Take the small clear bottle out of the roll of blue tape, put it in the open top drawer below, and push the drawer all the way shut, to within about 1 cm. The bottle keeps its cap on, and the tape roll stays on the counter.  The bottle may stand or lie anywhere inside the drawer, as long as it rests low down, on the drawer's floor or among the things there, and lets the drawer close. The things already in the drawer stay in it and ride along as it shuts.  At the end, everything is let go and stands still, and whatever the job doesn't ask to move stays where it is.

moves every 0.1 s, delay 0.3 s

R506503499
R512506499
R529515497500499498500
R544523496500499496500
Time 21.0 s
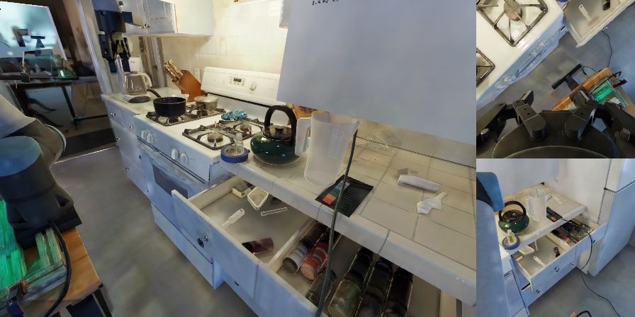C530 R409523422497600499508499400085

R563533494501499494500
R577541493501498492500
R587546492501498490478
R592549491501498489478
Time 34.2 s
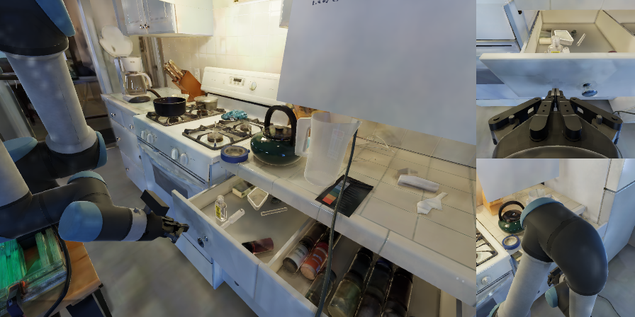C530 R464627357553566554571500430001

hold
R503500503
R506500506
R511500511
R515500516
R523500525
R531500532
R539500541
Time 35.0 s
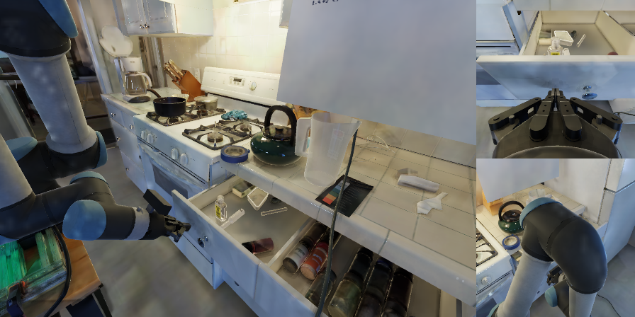C530 R466627358553566554572500430001

R546500548
R550500552
R552500555
R553500557
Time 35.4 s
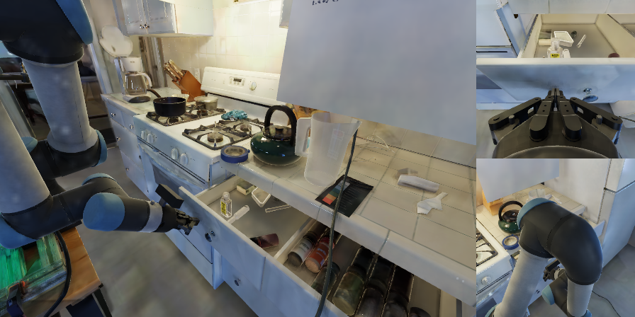C530 R473627365553566554572500430001

R554500557
R554500557
R554501558
R550501554
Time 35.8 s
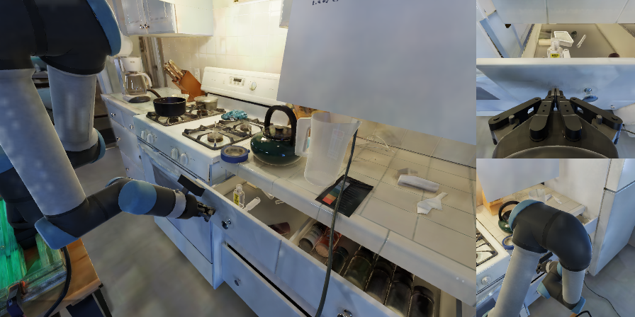C530 R485627378553566554572500430001

R546501550
R537501540
R529500532
R521500523
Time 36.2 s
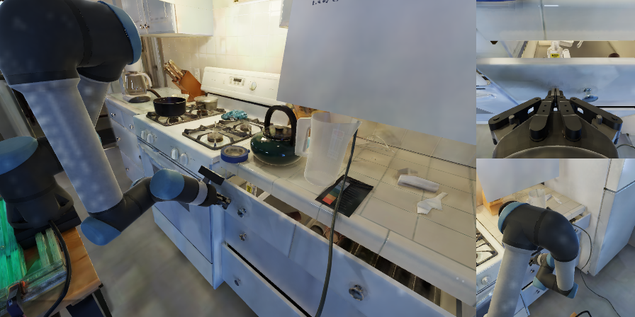C530 R498627391553566554572500430001

R515500517
R510501511
R506501506
R503501503
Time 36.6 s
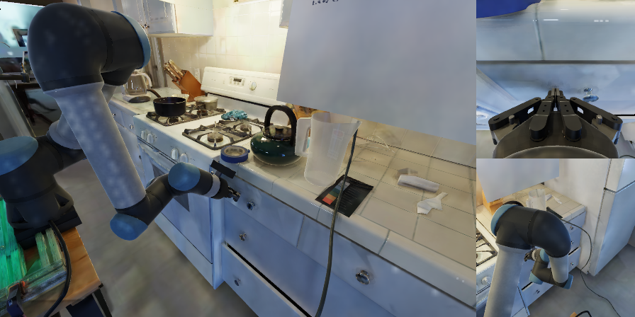C530 R506627399553566554572500430001

hold
hold
hold
hold
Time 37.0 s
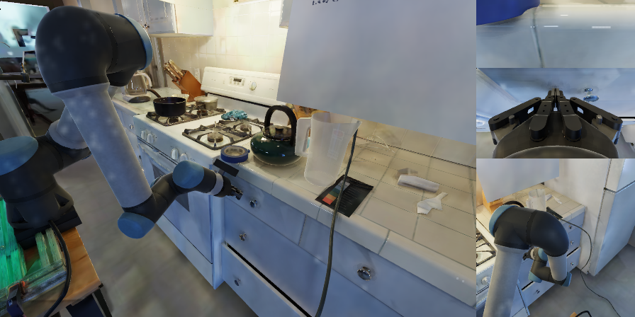C530 R508627401553565554572500430001

R496498496
R493495493
R482488482500500500540
R473480472500500500540
R465474464500500500540
R461470459500500500540
R465473463500500500540
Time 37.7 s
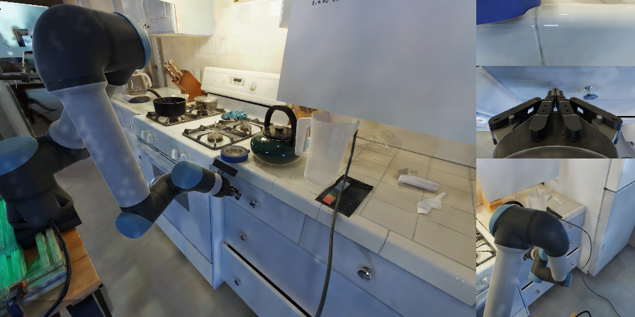C530 R506626400552566554572500430001

R470477469500500499540
R480484479500500499540
R487490487500500499540
R493494493500500500536
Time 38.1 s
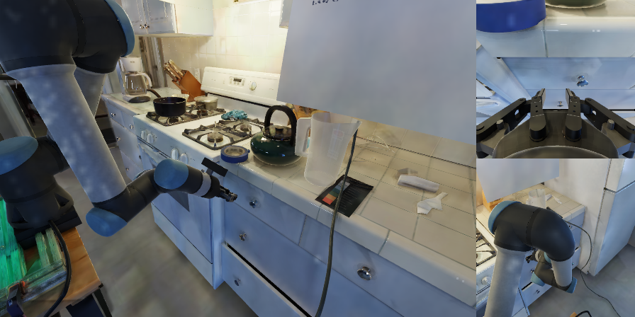C530 R498620391552566554572500430041

R496496496500500500523
R498497498500500500509
R498498498
R499498499
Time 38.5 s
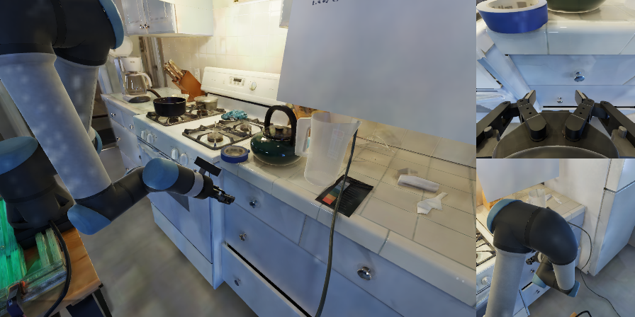C530 R495618388552566554572500430079

hold
hold
hold
hold
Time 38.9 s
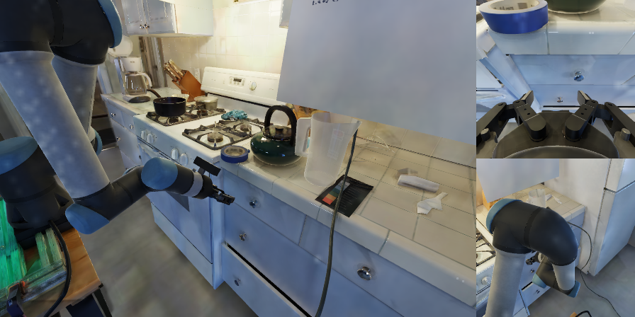C530 R494617387552566554572500430085

hold
hold
hold
hold
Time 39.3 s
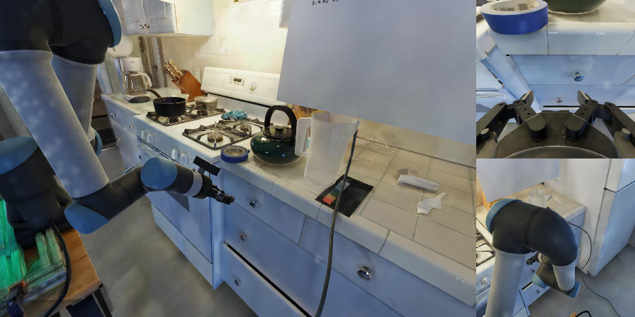C530 R494617387553566554572500430085

hold
hold
hold
hold
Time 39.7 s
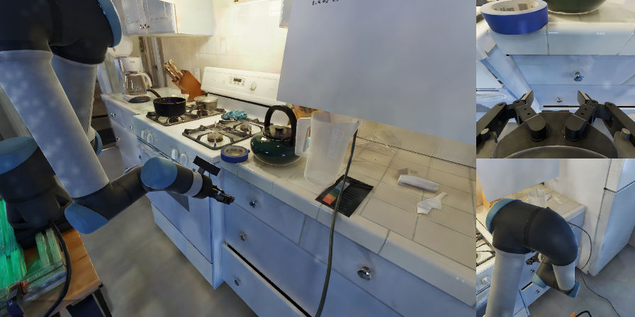C530 R494617387553566554572500430085

hold
hold
hold
hold
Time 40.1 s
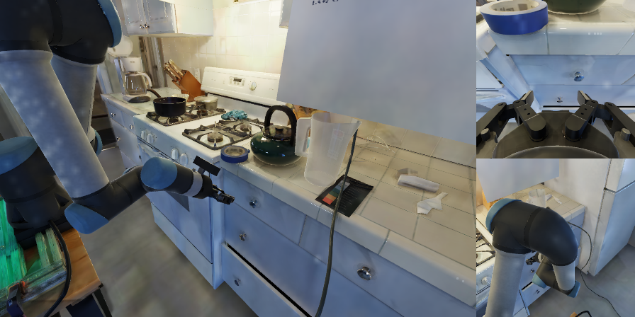C530 R494617387553566554572500430085

done
